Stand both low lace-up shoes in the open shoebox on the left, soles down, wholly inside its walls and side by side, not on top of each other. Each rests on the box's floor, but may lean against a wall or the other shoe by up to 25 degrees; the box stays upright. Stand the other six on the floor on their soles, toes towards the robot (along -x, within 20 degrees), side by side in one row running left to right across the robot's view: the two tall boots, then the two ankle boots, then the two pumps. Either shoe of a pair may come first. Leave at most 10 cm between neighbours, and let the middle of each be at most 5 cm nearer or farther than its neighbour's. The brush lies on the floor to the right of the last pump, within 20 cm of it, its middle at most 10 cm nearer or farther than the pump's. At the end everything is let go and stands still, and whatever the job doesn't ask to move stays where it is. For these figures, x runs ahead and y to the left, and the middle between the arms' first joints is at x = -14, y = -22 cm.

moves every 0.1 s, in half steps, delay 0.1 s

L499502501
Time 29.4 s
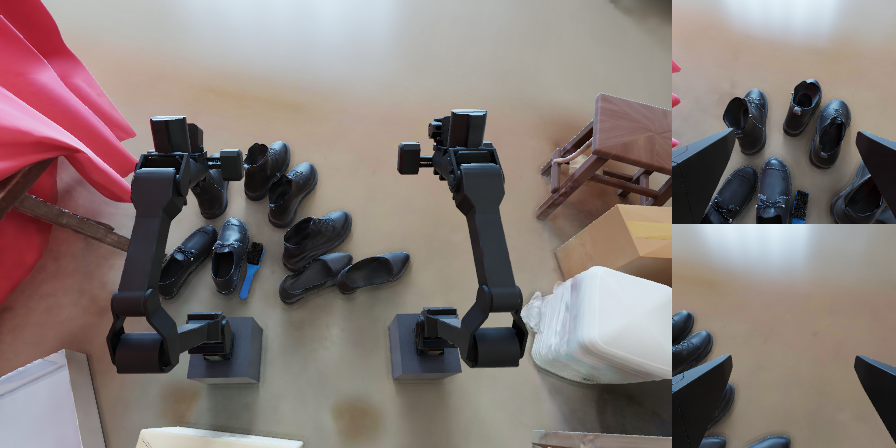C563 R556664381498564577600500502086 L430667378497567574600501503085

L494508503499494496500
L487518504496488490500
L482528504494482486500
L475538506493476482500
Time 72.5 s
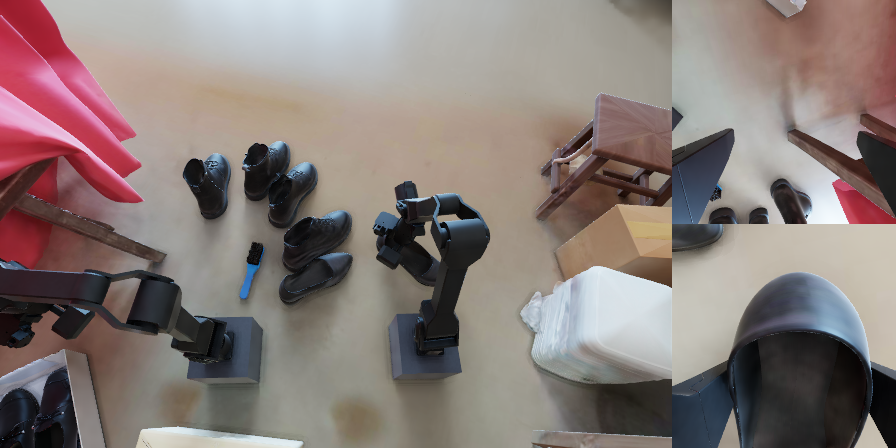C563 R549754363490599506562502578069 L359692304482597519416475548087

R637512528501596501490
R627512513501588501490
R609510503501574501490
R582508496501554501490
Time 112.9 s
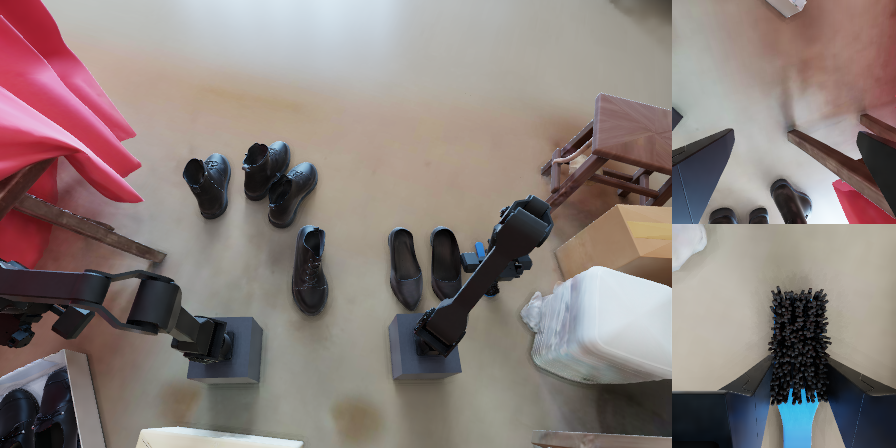C563 R617767340508593463400507497027 L359692304482597519416475548087

hold
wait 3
R500500500500498500526
R501500501501500499526
R501500501500500500524
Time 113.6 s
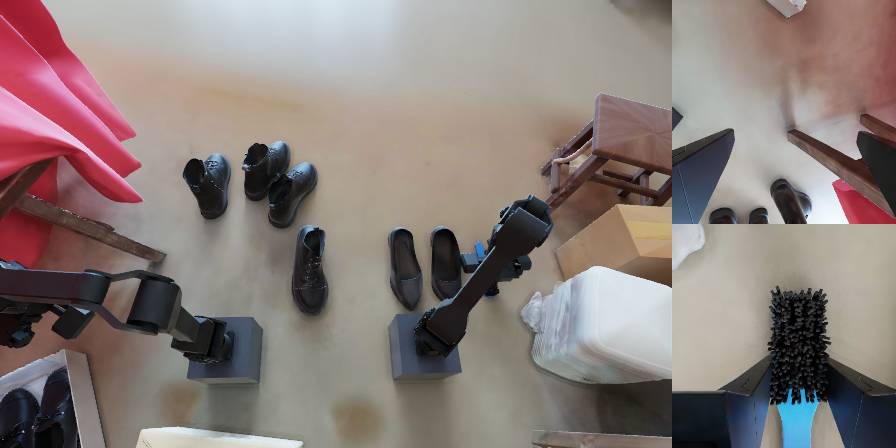C563 R617767340508593463400507497038 L359692304482597519416475548086

hold
hold
hold
hold
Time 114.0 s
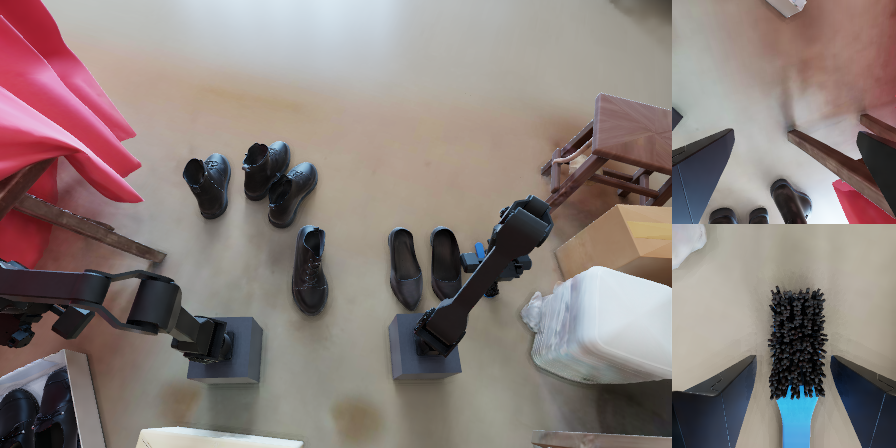C563 R617767341508593463400507497052 L359692304482597519416475548086

hold
R496468499500500500533
R493436499500500500533
R496418499500500500520
R497418500
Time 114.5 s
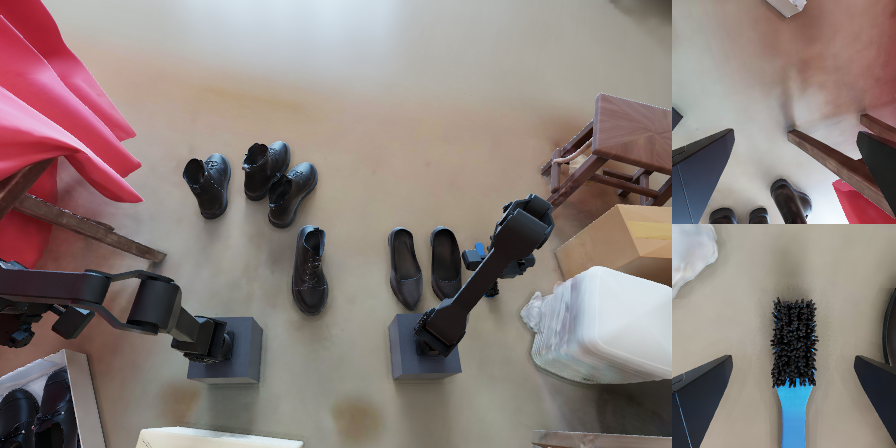C563 R616757340508592463400507497086 L359692304482597519416475548086

R499418501
R499420501
R500452500
R500484500
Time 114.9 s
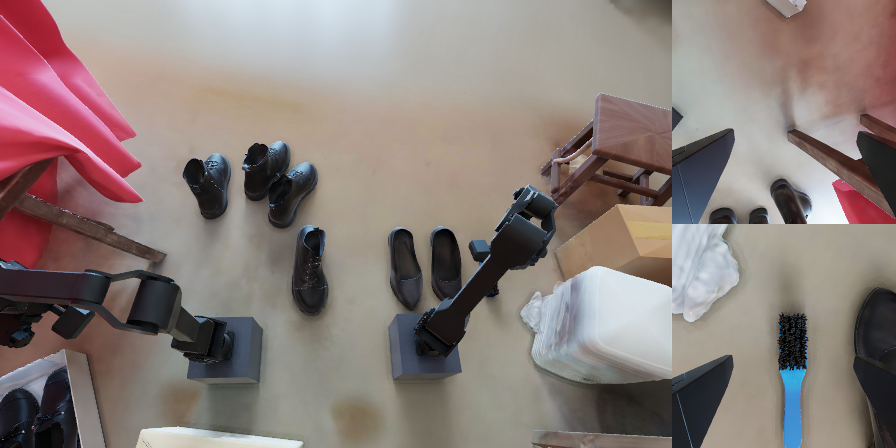C563 R616743340508592462400507497086 L359692304482597519416475548086

hold
hold
hold
hold
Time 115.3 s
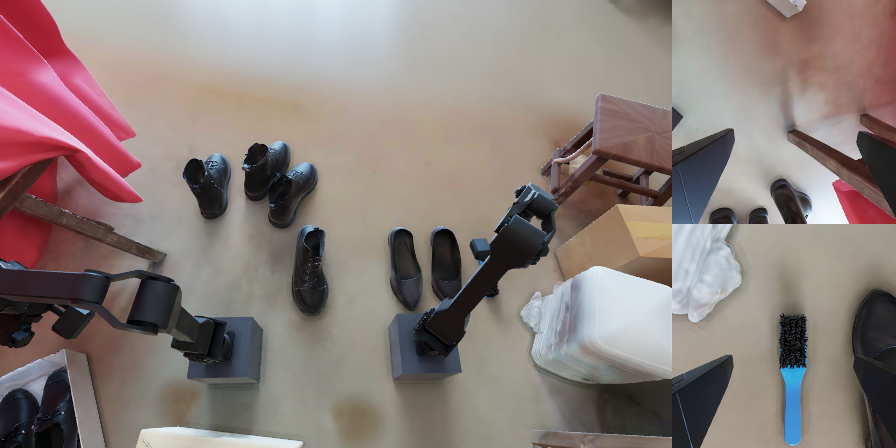C563 R616743341508593463400507497086 L359692304482597519416475548086

L500500508500506500500
L497500528499520501500
L498504557494542503500
L499506586493562507500
L507506610490578510500
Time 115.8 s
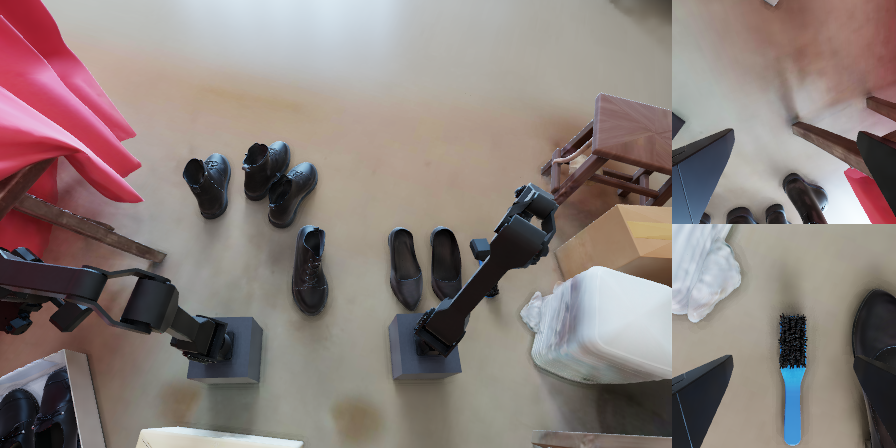C563 R616743341508593463400507497086 L359693312485597521427475564086

L520508631490592513500
L534512645489602514500
L552514655490608516500
L571516656492610517500
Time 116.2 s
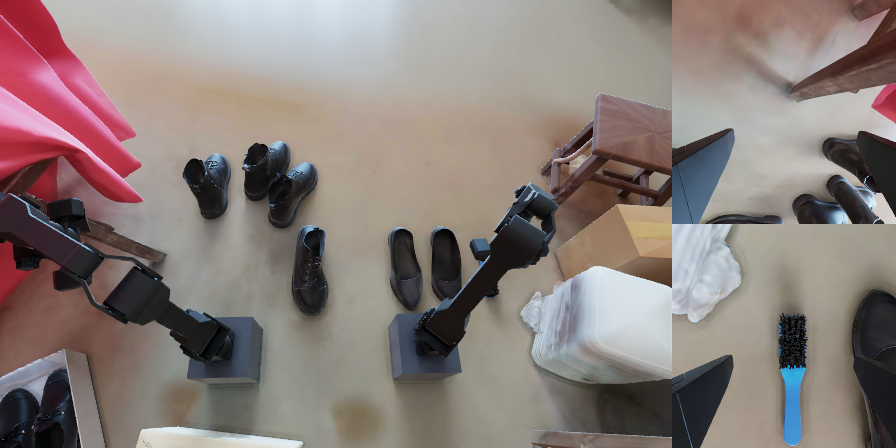C563 R616743341508593463400507497086 L364695338491597523484476596086

L591516650493610518500
L602516639495606517500
L610516622496598516500
L606516601497586514500
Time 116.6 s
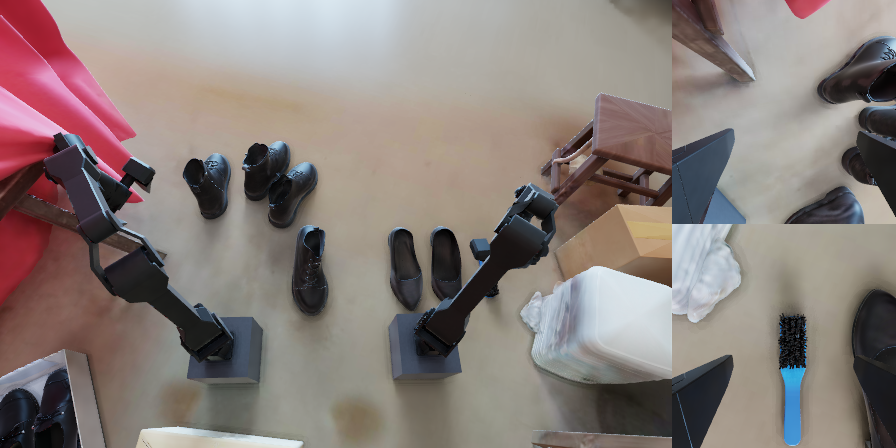C563 R616743341508593463400507497086 L382698367499597524557481580086

L596516580499572513500
L574512556500554508500
L546506531500530506500
L518502510500512503500
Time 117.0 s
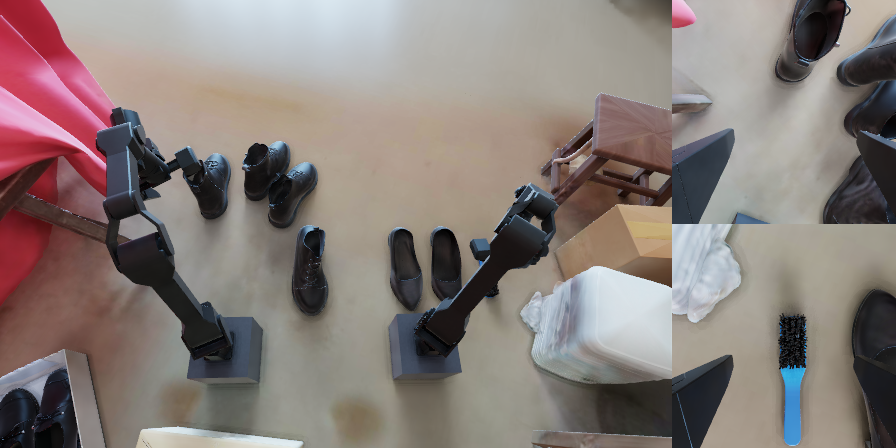C563 R616743341508593463400507497086 L401701382503597523589486544086

hold
hold
hold
hold
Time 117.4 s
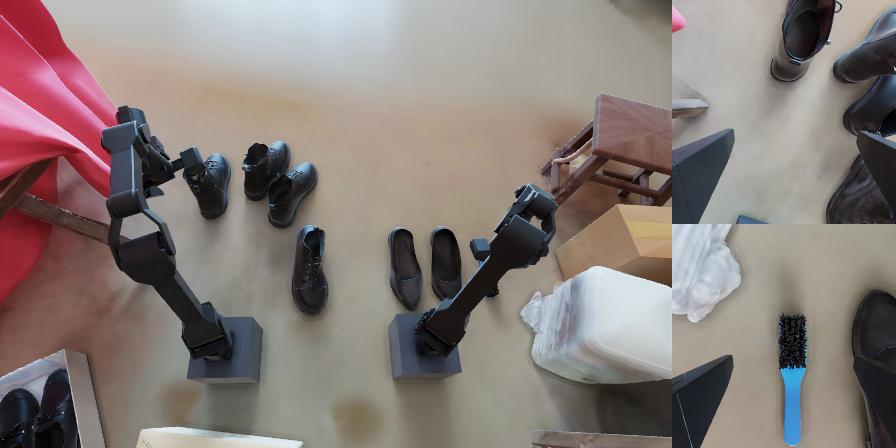C563 R616743341508593463400507497086 L401701382503597523589487544086

hold
L495510520501506501500
L485534567509522506500
L474564615516540513500
L472584637519550518500
L479586627517548520500
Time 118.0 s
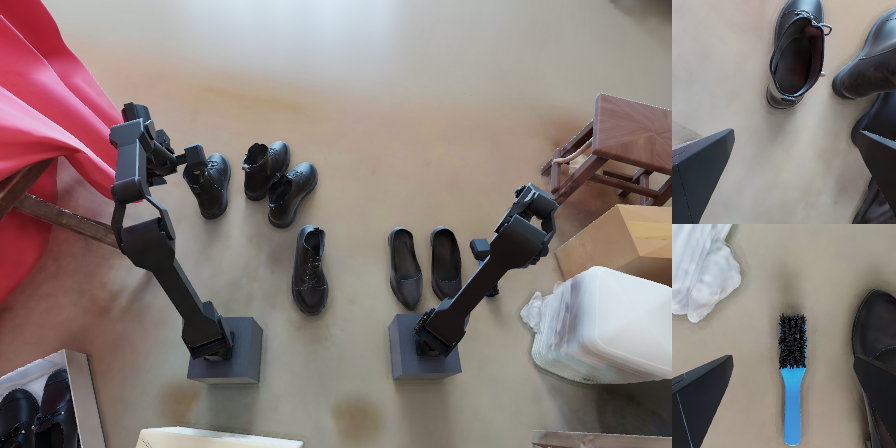C563 R616743341508593463400507497086 L397713401502595531597491521086

L488564586511532514500
L496528535506514506500
L499504507
hold
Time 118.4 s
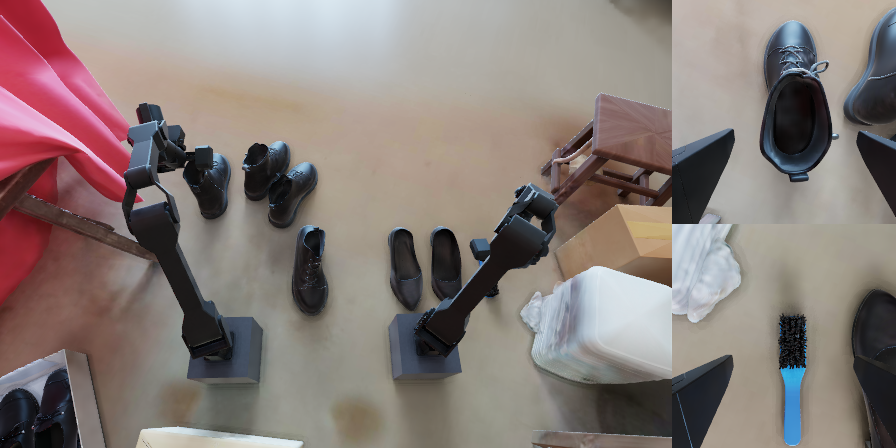C563 R616743341508593463400507497086 L395722412502593536600495506086

hold
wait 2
L500512506
L503520511
L503528514
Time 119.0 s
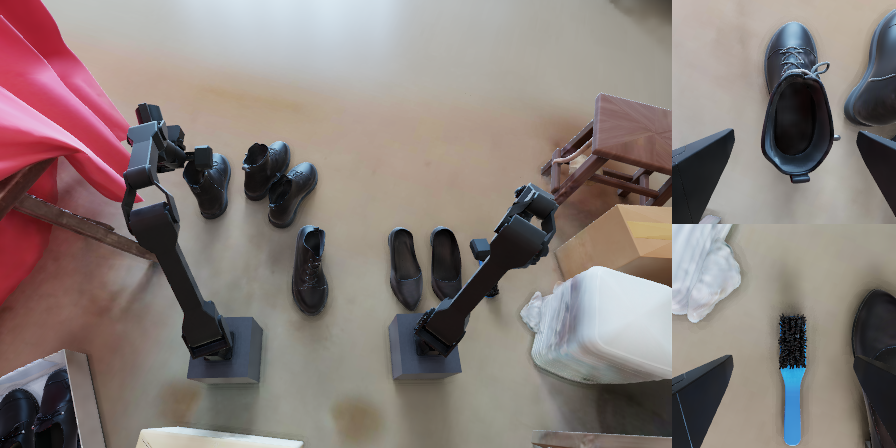C563 R616743341508593463400507497086 L395723412502593536600495506086

L503528511
L503520508
L500518508
L500520508
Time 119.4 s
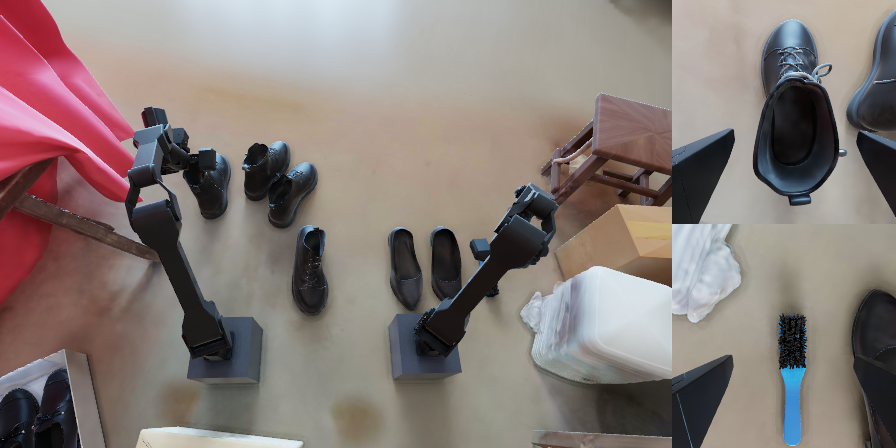C563 R616743341508593463400507497086 L396727414502593536600495506086

L500522508
L500520506
L500518506
L500518506
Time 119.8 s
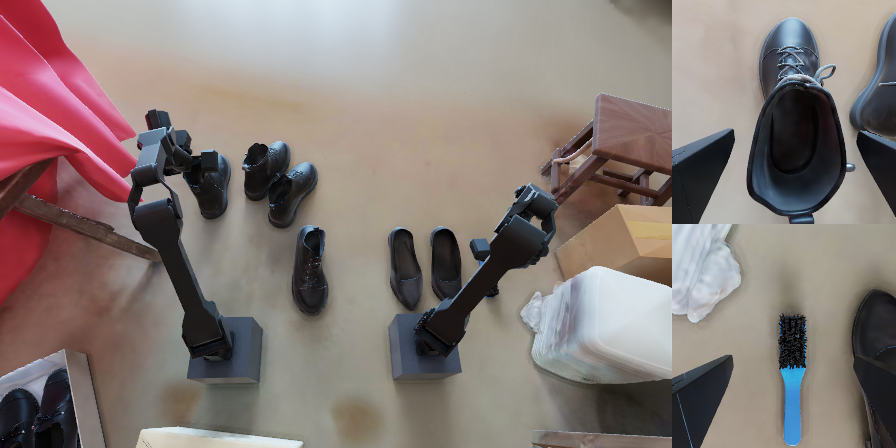C563 R616743341508593463400507497086 L396731416503593536600495506086

L500514506
L499512504
L499510504
L501510504
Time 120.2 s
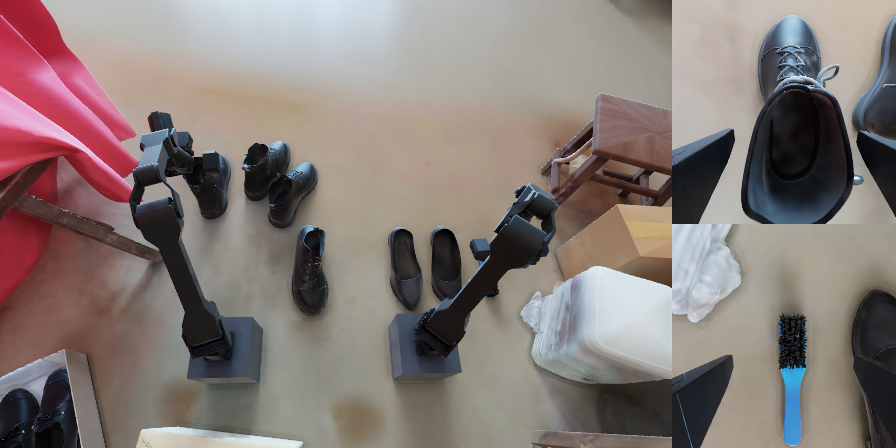C563 R616743341508593463400507497086 L396734417503593536600495506086

L500510503
L499510504
L499510504
L499510504
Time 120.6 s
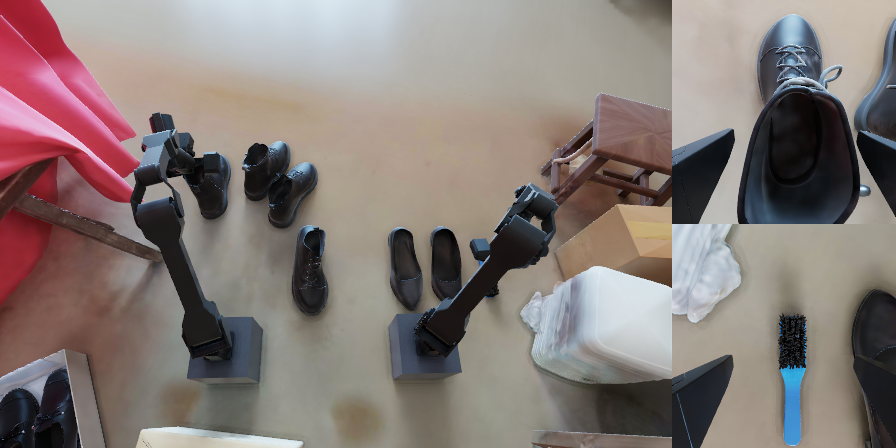C563 R616743341508593463400507497086 L396736417503593536600495506086

L500510503
L500510503
L500510503
L501510504
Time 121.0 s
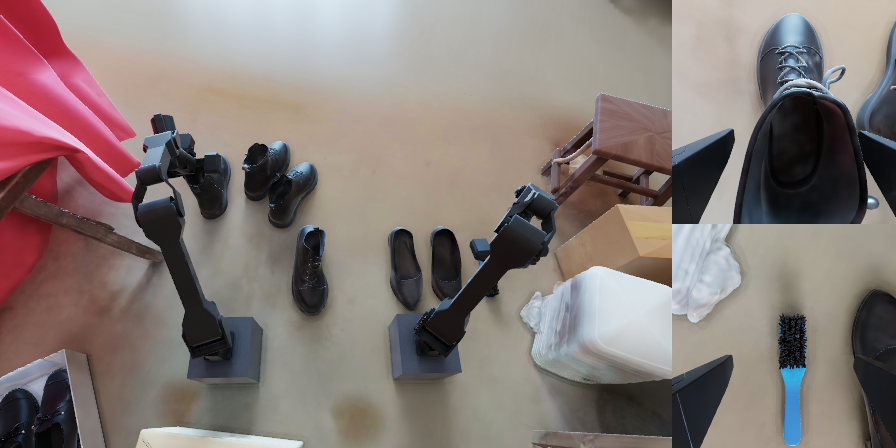C563 R616743341508593463400507497086 L396737418503593536600495506086

L501510504
L500510503
L499506501
L499504501500502500460
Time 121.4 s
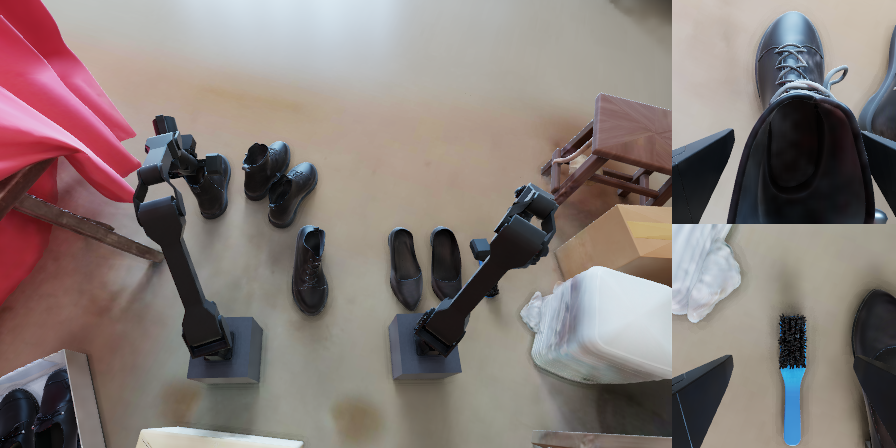C563 R616743341508593463400507497086 L396739418503593536600495506086

L499502501500502500460
L500500500500500500460
L500500500500500500460
L501502499499500499460
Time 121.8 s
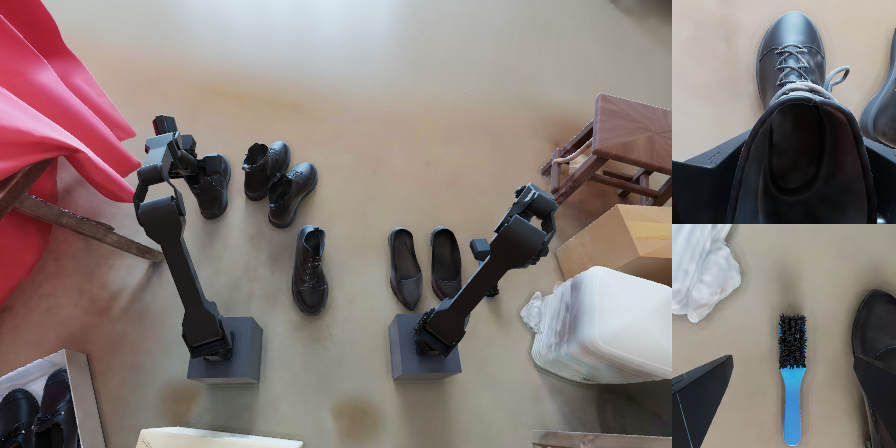C563 R616743341508593463400507497086 L396739419502593536600495505055

L500500500500500500460
L500500500500500500460
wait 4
L501462487499498499490
L505422474496494499490
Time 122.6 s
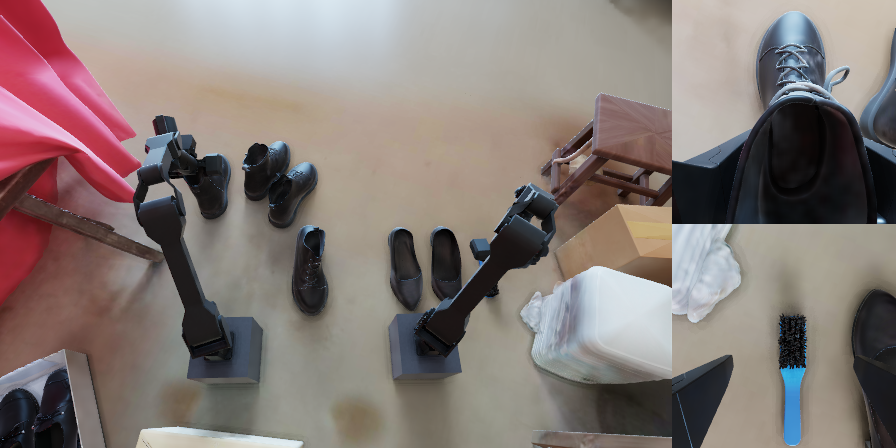C563 R616743341508593463400507497086 L396739418503593536600495505055

L514416449489486497490
L521428433484480496490
L526442422480478497490
L526448416477476497490
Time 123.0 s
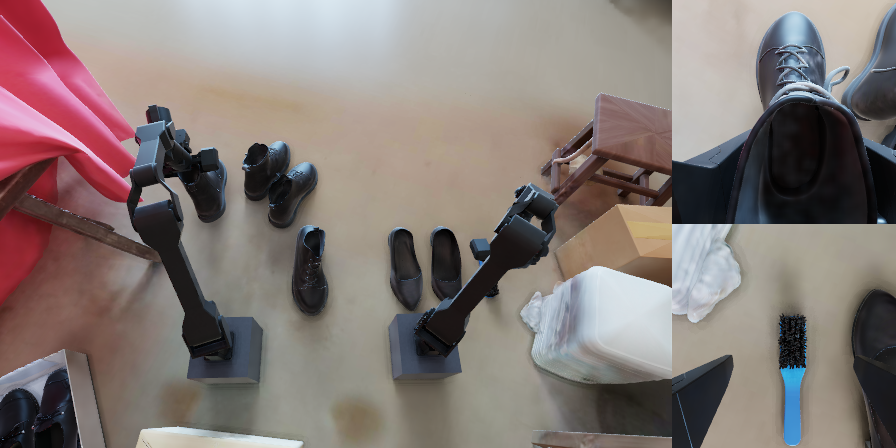C563 R616743341508593463400507497086 L399725407502597526599494516055

L525444418477476497490
L525444418480476497490
L525444418479474499490
L525446418477474500490
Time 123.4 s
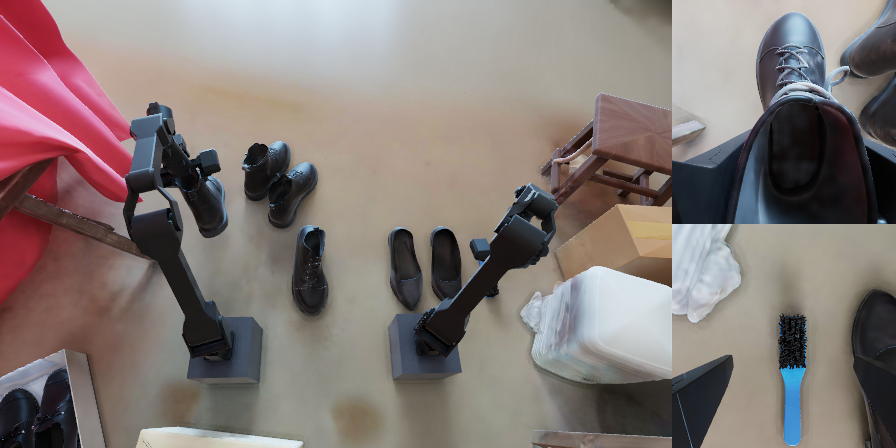C563 R616743341508593463400507497086 L404714391500599510594497533055

L516464452489448497490
L504486484500420494490
L499498501504406493490
L499498501503406494490
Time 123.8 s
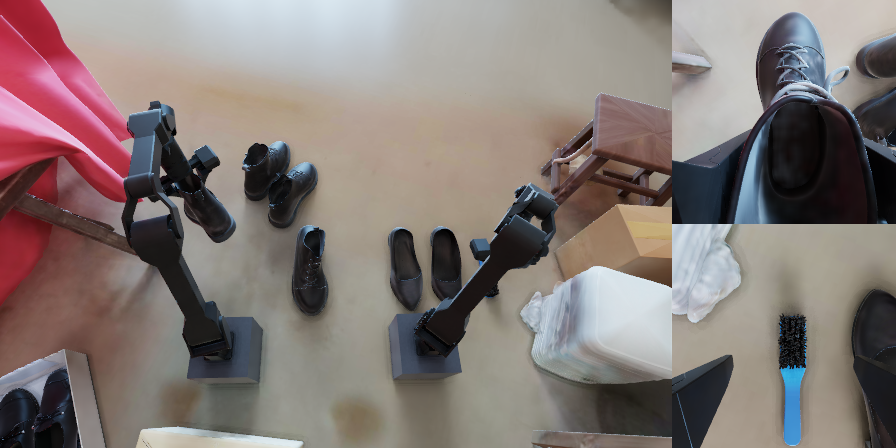C563 R616743341508593463400507497086 L407708383498600502573500568055

L501496501503406494490
L500496503504406493490
L499498501504406493490
L499496501503406494490
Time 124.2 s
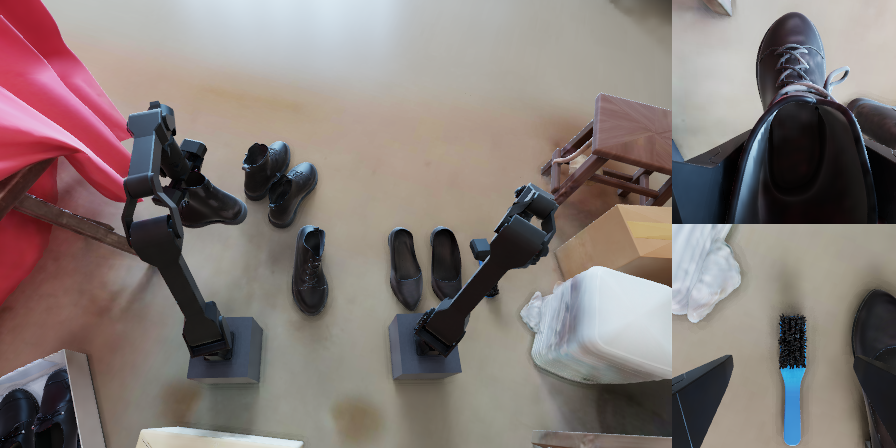C563 R616743341508593463400507497086 L407708383499600502516498599055

L500496500503406494490
L500496503504406493490
L500498500503406494490
L500496500503406494490
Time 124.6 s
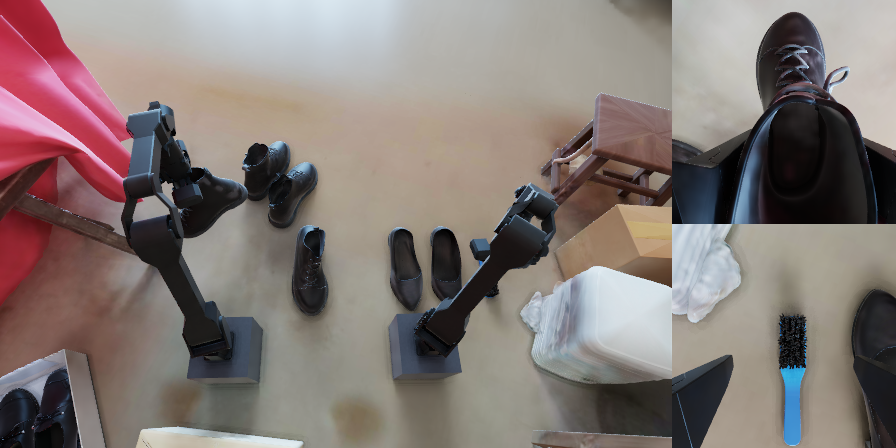C563 R616743341508593463400507497086 L407708383499600502452498588055

L499496501503406494490
L500496500504406493490
L499498501503442497490
L501498501503480500490
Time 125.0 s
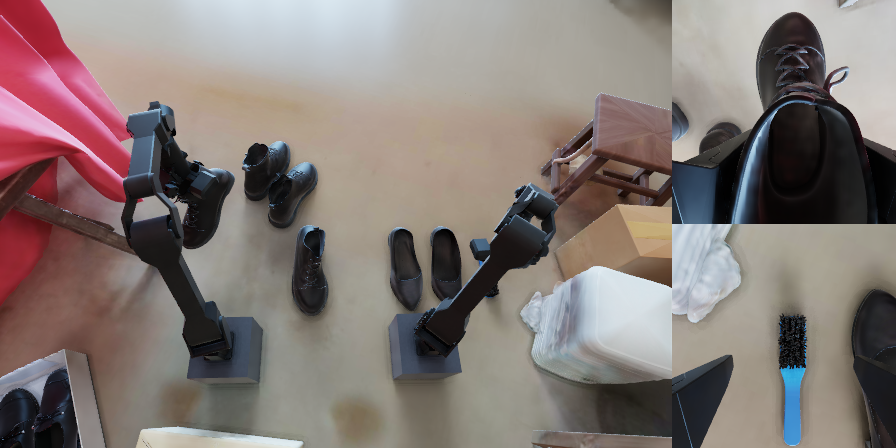C563 R616743341508593463400507497086 L407708383499600502409499542055

hold
hold
hold
hold
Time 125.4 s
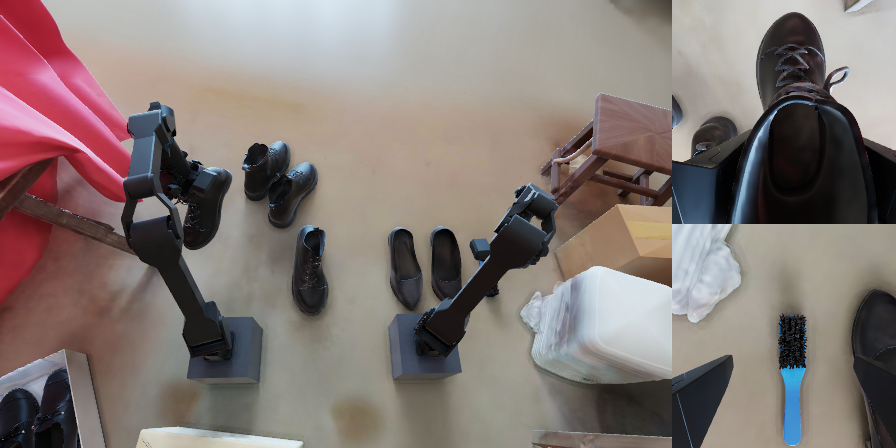C563 R616743341508593463400507497086 L407708383499600503408498539055

hold
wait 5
L503516491494496500490
L505552466483484500490
L513592432467468502490
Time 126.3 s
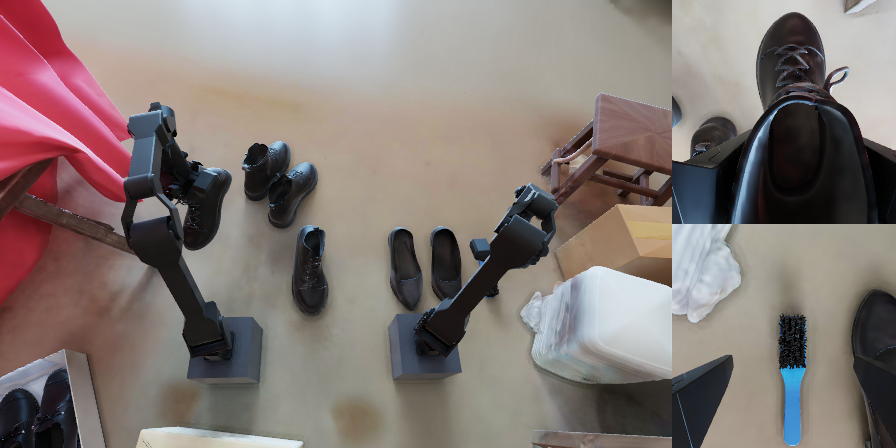C563 R616743341508593463400507497086 L407709382499600501407498537055

L519616401456458505490
L520612385455458509490
L519590392461466512490
L512554425476478510490
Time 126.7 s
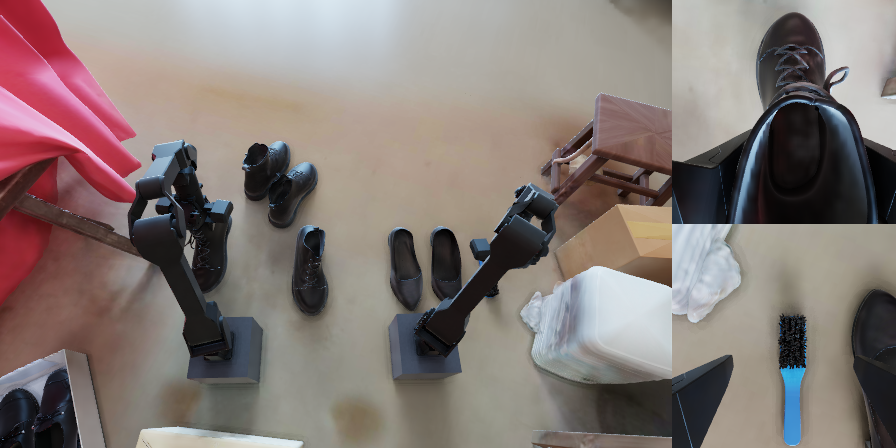C563 R616743341508593463400507497086 L411729363496596473401500512055

L504522467490490504490
L500506494
hold
hold
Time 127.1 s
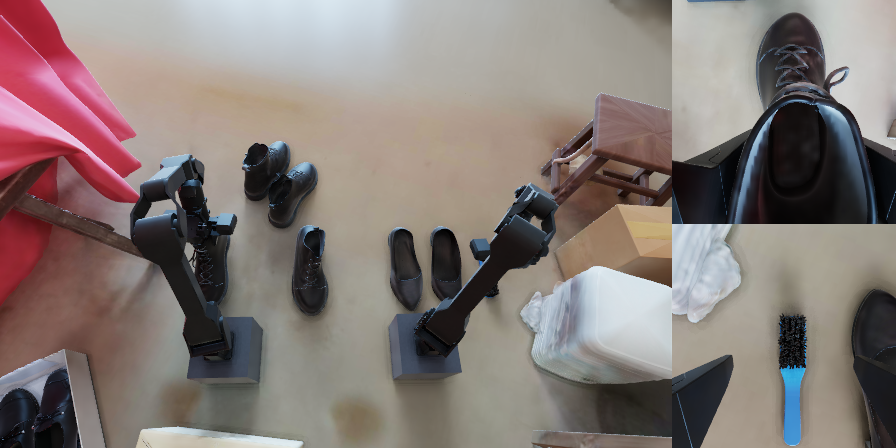C563 R616743341508593463400507497086 L412734356495594467400497505055

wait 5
L501512499
L499524499499502501490
L500526497
L500516500
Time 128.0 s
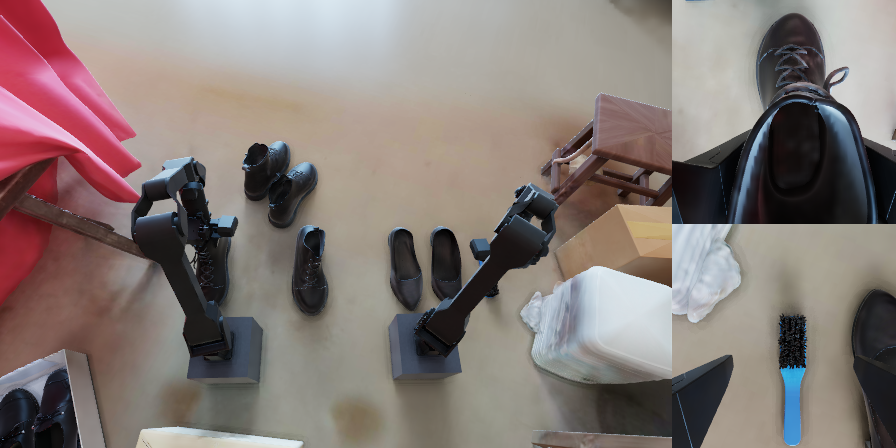C563 R616743341508593463400507497086 L412737356495594465400496506055

L500510500
L500506500500500500525
L500502500500500500525
L500498500500500500524
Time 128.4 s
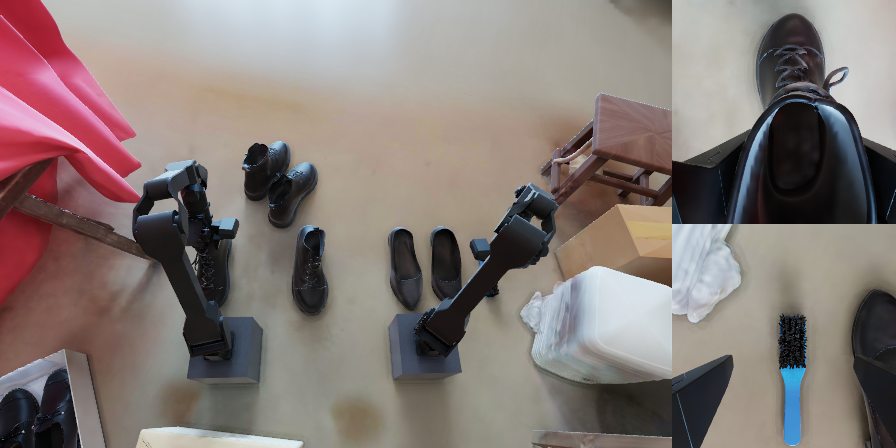C563 R616743341508593463400507497086 L412738355494594465400496506075

hold
hold
hold
hold
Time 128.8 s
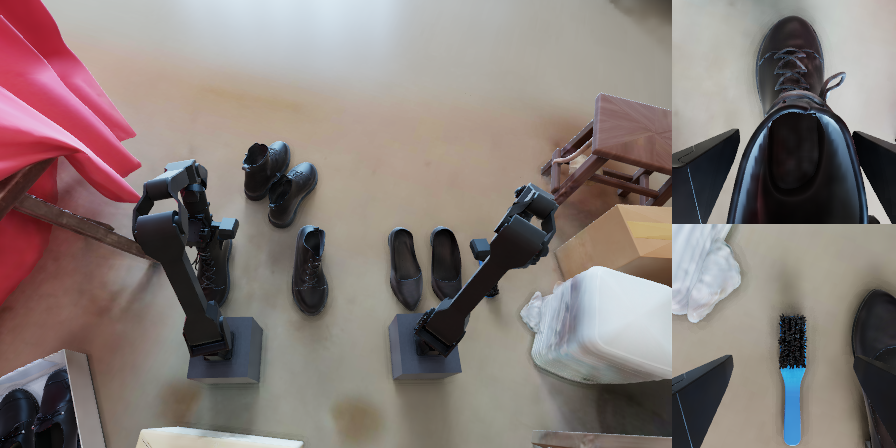C563 R616743341508593463400507497086 L412738355494594465400496506079

hold
L503454500
L506406497
L507384490507498499507
L505386480510496498507
L503434486507496499505
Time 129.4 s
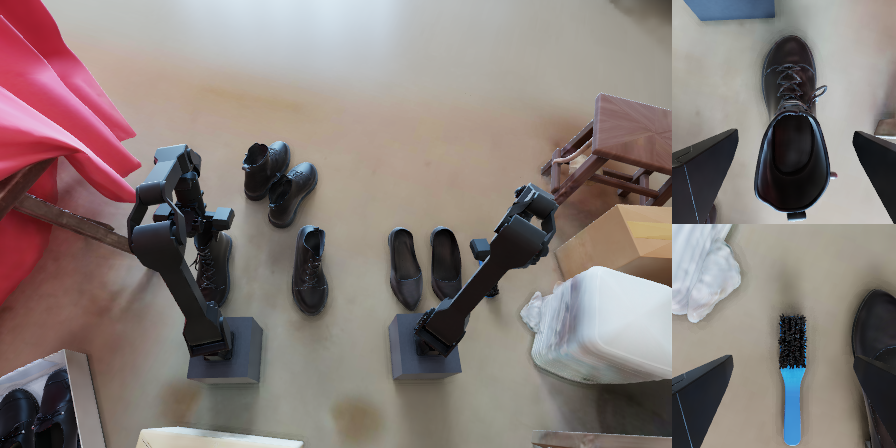C563 R616743341508593463400507497086 L412721355495595468400496505083

L503478494
hold
hold
hold
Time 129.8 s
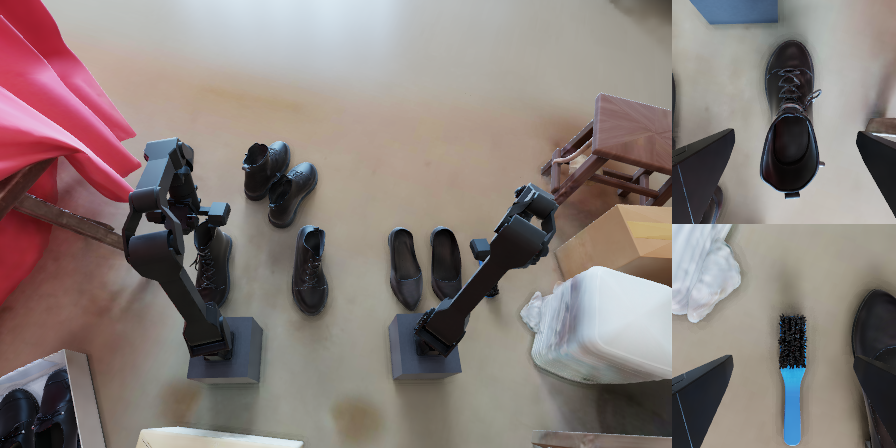C563 R616743341508593463400507497086 L412715354495595470400496504086

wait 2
L503506523506502500500
L511514581523506497500
L527520655542514494500
L549520716558520490500
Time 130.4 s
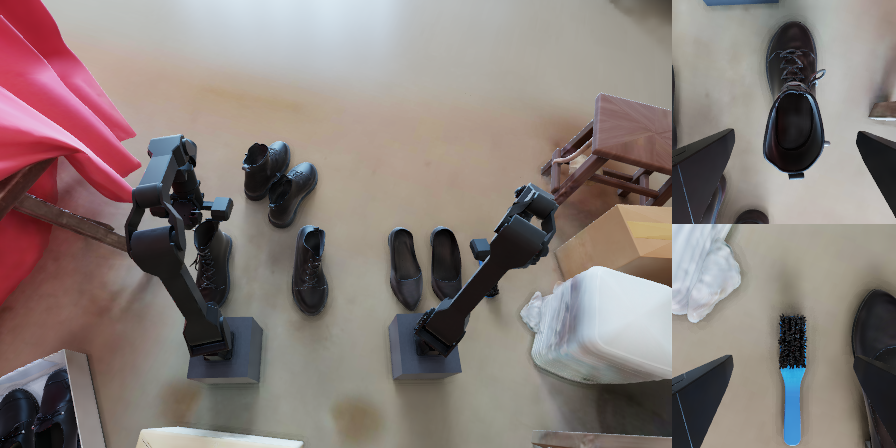C563 R616743341508593463400507497086 L415718368497599483400498507086

L570514745566526487500
L589506741568528485500
L597496713562528485500
L588490665551524488500
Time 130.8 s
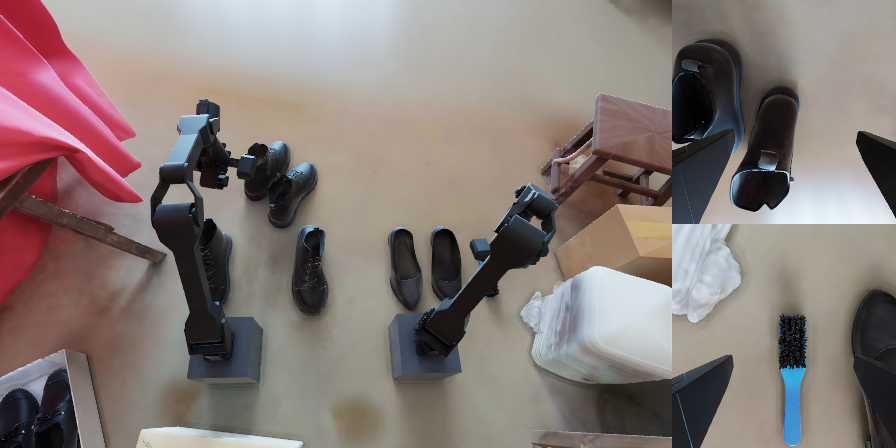C563 R616743341508593463400507497086 L429722410506597522403501522086

L559490600532518493500
L526496539514508497500
L504496510
hold
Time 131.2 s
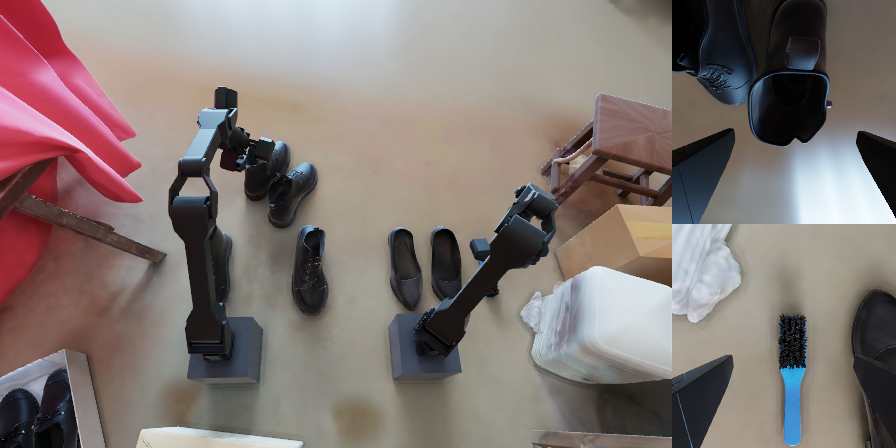C563 R616743341508593463400507497086 L439721427514591540405500532086

hold
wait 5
L501510504
L503522511
L504528513
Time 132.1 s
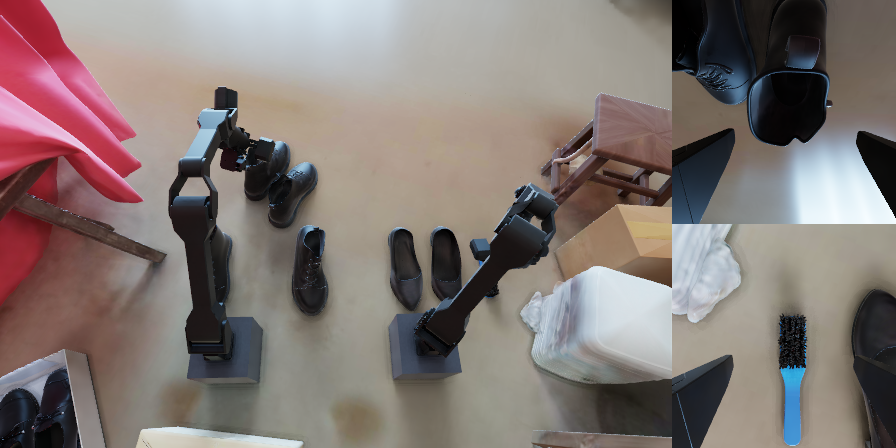C563 R616743341508593463400507497086 L439722428514591540405500532086

L504528513
L504518507
L504516510
L504518510
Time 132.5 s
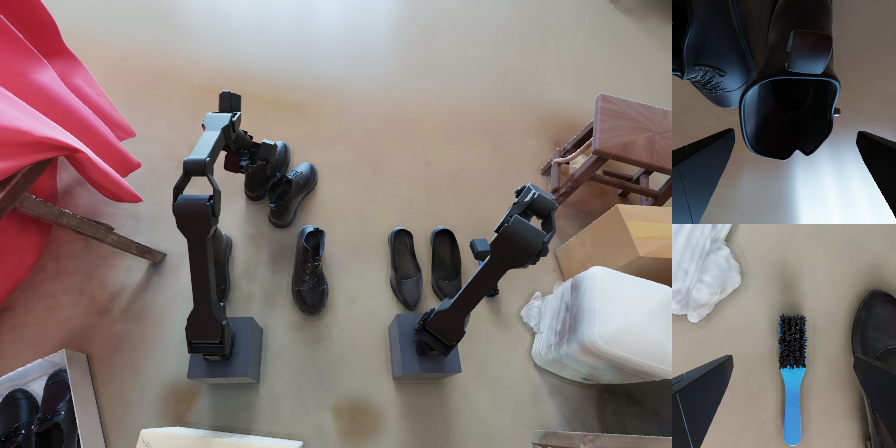C563 R616743341508593463400507497086 L440727430514591540405500532086

L503522508
L503520508
L503518508
L503514508
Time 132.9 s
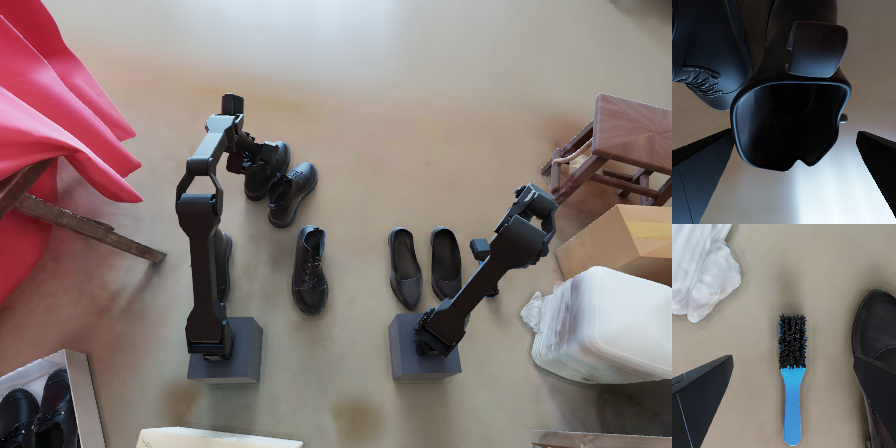C563 R616743341508593463400507497086 L441731432514591540405500532086

L501512504
L500510506
L501512504
L501512504
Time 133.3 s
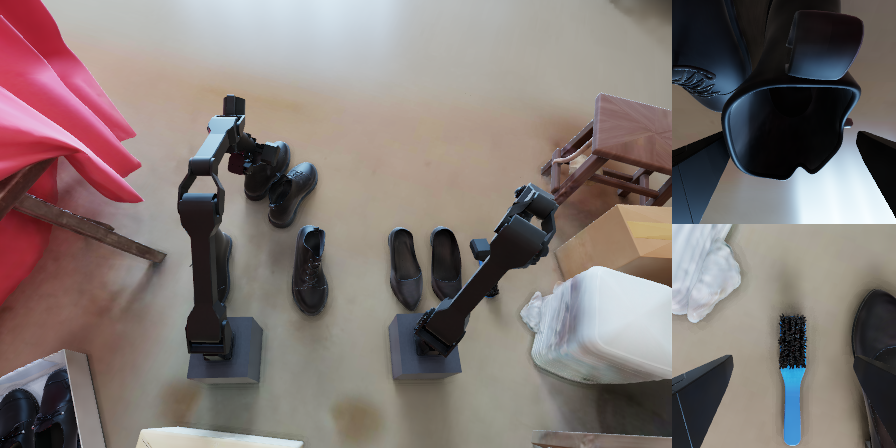C563 R616743341508593463400507497086 L441733432514591540405500532086

L501510504
L501510504
L501508504
L501508504
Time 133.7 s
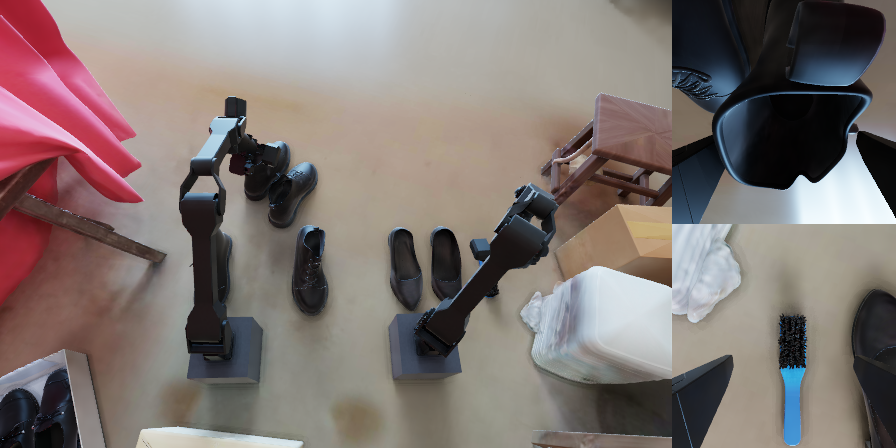C563 R616743341508593463400507497086 L441735433514591540405500532086

L501510504
L501510504
L501510504
L501510504
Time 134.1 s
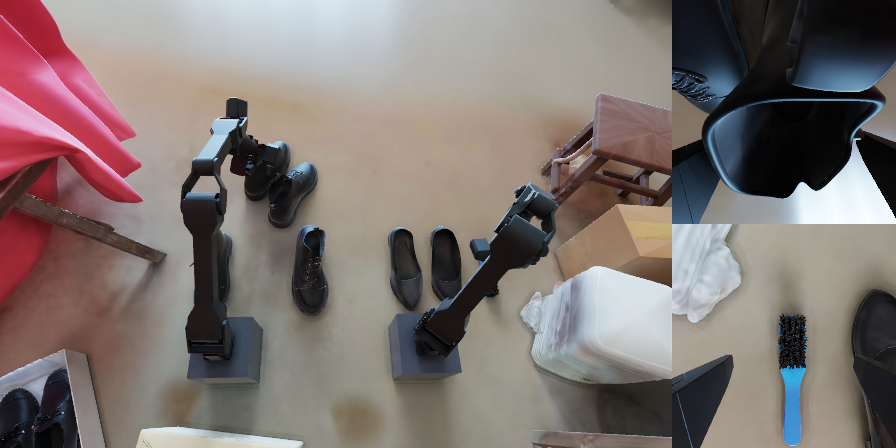C563 R616743341508593463400507497086 L441736434514591540405500532086

L501510504
L501510504
L500506503
L499504501500500500460
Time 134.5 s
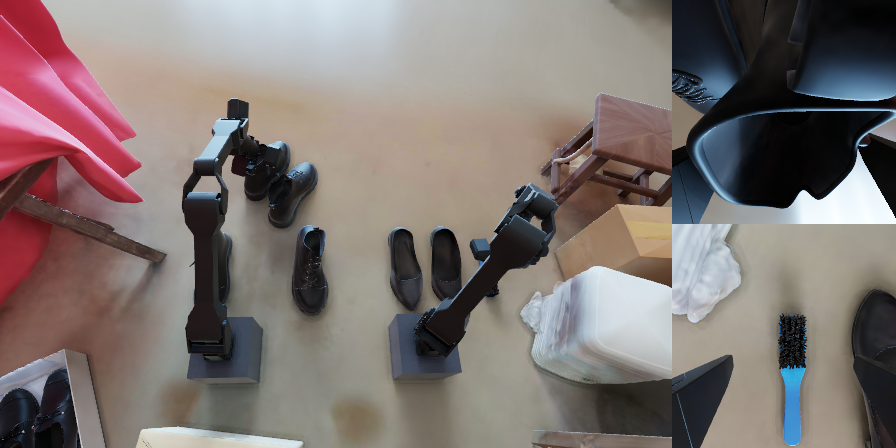C563 R616743341508593463400507497086 L442738435514591540405500532086

L500502500500502500460
L501502501500502500460
L500502500500500500460
L500500500500500500460
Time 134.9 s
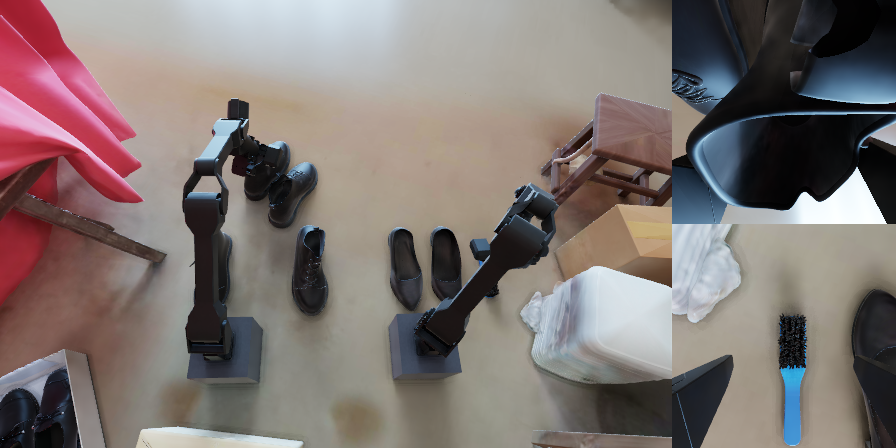C563 R616743341508593463400507497085 L442738435514591540405500533066

L500502500500500500460
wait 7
L496458487500504503490
L490414476501508504490
L480402455502520510490
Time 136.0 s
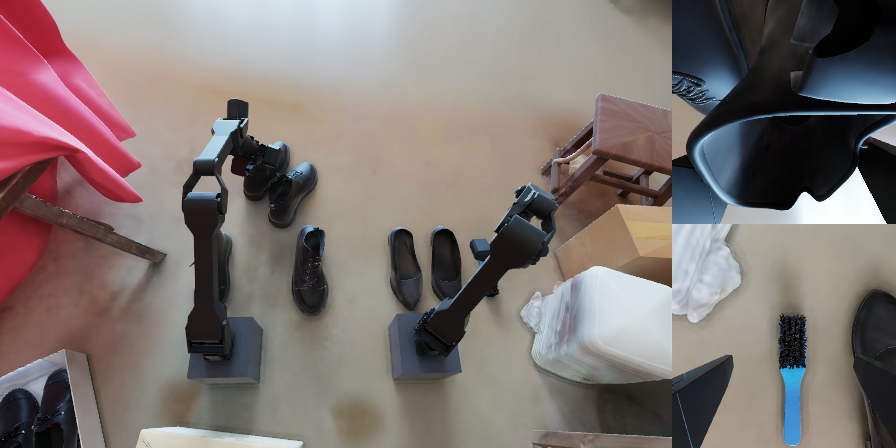C563 R616743341508593463400507497085 L441733431513592537406500535066

L471406444503528514490
L467416437503532517490
L467422434500532517490
L470420434502534516490
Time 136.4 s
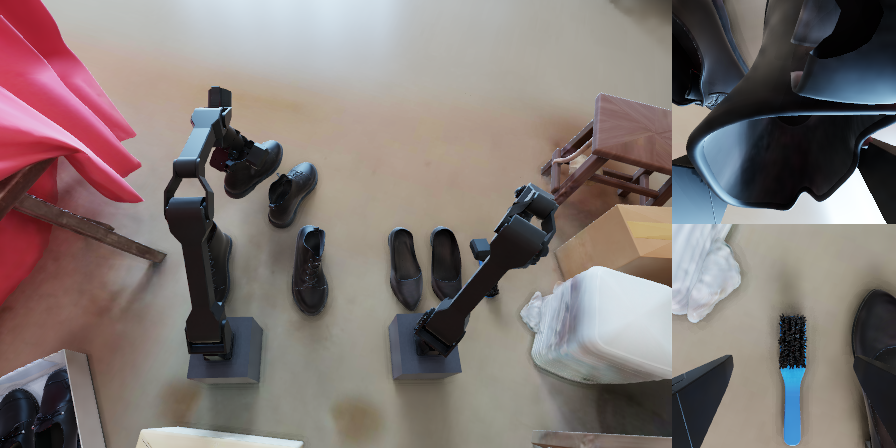C563 R616743341508593463400507497085 L435718422513593536415492551066

L468420435502534516490
L468422435502534516490
L470422434502534516490
L470420434502534516490
